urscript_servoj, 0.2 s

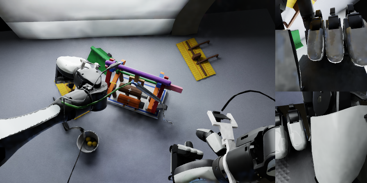R joints 2 -41 21 -156 68 6, 272 -104 185, 62 -16 -77, 50 -68 54, 20, tips 22 97 80, 27 54 85, 23 74 8, 40 72 -2, 58 70 -13. L joints 31 -84 81 -108 -69 160, 490 240 34, -1 0 -100, 88 47 -1, 21, tips 34 -96 69, 36 -54 75, 15 -76 6, 30 -74 -6, 46 -72 -18. Camera 166 40 744, 40 -2 -92, -6 -100 0
servoj([0.0347, -0.7220, 0.3751, -2.7231, 1.1908, 0.0980]) # right
rq_move(202) # right
set_thumb([0.022, 0.097, 0.080]) # right
set_index([0.027, 0.054, 0.085]) # right
set_middle([0.023, 0.074, 0.008]) # right
set_ring([0.040, 0.072, -0.002]) # right
set_little([0.058, 0.070, -0.013]) # right
servoj([0.5340, -1.4729, 1.4053, -1.8844, -1.1988, 2.7917]) # left
rq_move(201) # left
set_thumb([0.034, -0.096, 0.069]) # left
set_index([0.036, -0.054, 0.075]) # left
set_middle([0.015, -0.076, 0.006]) # left
set_ring([0.030, -0.074, -0.006]) # left
set_little([0.046, -0.072, -0.018]) # left

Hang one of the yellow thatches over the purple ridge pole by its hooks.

rq_move(186) # right
set_thumb([0.022, 0.096, 0.080]) # right
servoj([0.5643, -1.4937, 1.4321, -1.8684, -1.1788, 2.7669]) # left
rq_move(183) # left
set_index([0.036, -0.055, 0.075]) # left
